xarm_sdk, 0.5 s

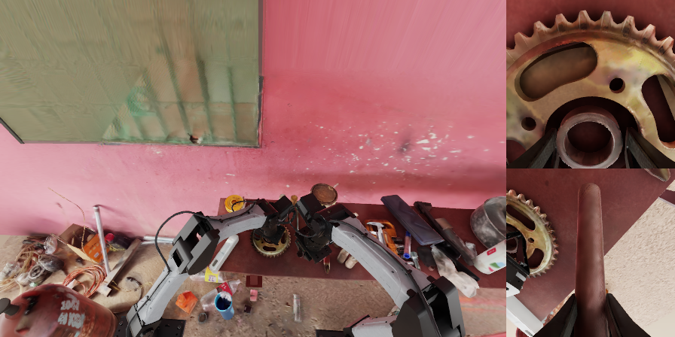R 225 -168 143, 6 14 -99, -81 -58 -13, 21. L 342 -63 17, 19 -9 -98, -49 -87 -1, 50. Camera -99 -27 870, 69 5 -72, 6 -100 -1
right.set_servo_cartesian([224.7, -167.6, 143.2, -172.3, 4.4, -53.8])
right.set_gripper_position(184)
left.set_servo_cartesian([342.4, -62.6, 16.7, -179.5, -12.1, -29.2])
left.set_gripper_position(432)

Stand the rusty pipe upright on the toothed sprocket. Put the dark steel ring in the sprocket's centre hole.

right.set_servo_cartesian([224.6, -167.4, 143.1, -172.3, 4.4, -53.8])
right.set_gripper_position(71)
left.set_servo_cartesian([339.4, -60.8, 13.7, -179.6, -11.6, -29.5])
left.set_gripper_position(403)
